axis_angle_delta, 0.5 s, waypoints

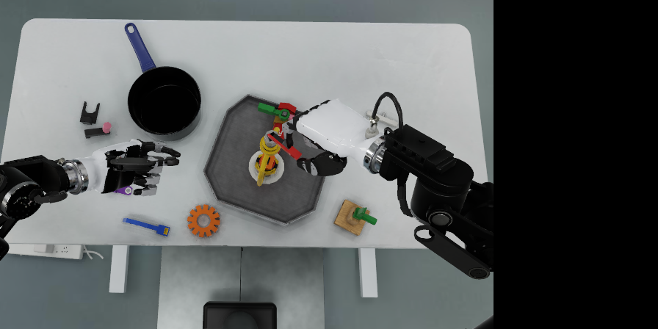R 374 -81 305, -27 60 -76, 85 52 11, 22, tips -54 116 196, -56 175 187, -64 128 153, -84 130 144, -104 131 134. L 370 116 272, 26 -96 3, 53 12 -84, 34, tips 39 124 192, 43 184 194, 56 131 159, 76 135 150, 96 137 141. Camera 181 -6 993, 24 0 -97, 2 -100 0

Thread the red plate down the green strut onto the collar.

right position: -1.2 2.4 2.6; rotation: -0.21 -0.25 0.95 5.3; gripper: 0.0
left position: -1.2 -8.8 3.9; rotation: -0.61 0.60 0.52 25.3; gripper: 4.1; thumb: 0.0 0.0 0.0; index: 0.0 0.0 0.0
